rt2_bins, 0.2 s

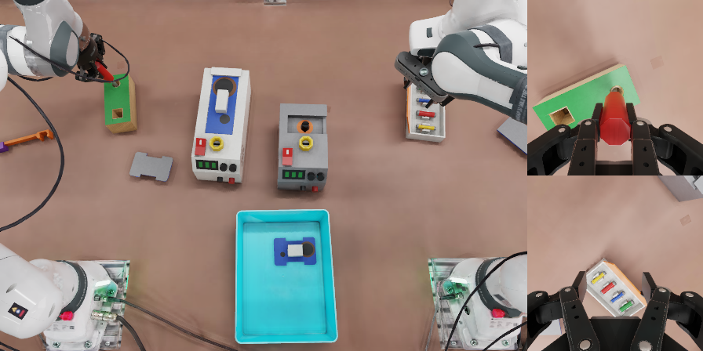R 423 -330 282, 0 -1 -100, 76 65 0, 62. L 586 496 158, 18 6 -98, 96 -25 16, 27. Camera -38 27 1054, 32 1 -95, -1 -100 -1

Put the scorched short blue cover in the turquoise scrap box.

0 128 128 128 128 128 128 73 128 128 127 128 126 128 103
